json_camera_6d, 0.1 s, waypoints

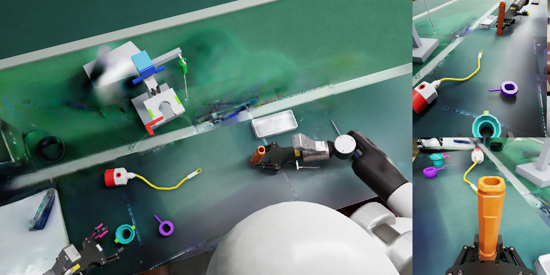R 168 67 1049, -95 14 28, -4 -95 31, 26. L -273 296 939, 61 -34 71, 66 71 -22, 69. Camera 1059, 0 -32 -95
{"right": {"position": [0.168, 0.067, 1.049], "rotation": [-0.313, -0.285, -0.906, -0.043, -0.949, 0.313], "gripper": 0.026}, "left": {"position": [-0.273, 0.296, 0.939], "rotation": [0.433, -0.610, -0.663, 0.663, 0.714, -0.225], "gripper": 0.069}}

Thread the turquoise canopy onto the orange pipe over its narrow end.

{"right": {"position": [0.169, 0.066, 1.049], "rotation": [-0.313, -0.285, -0.906, -0.043, -0.949, 0.313], "gripper": 0.000}, "left": {"position": [-0.278, 0.305, 0.943], "rotation": [0.443, -0.619, -0.649, 0.645, 0.722, -0.249], "gripper": 0.069}}
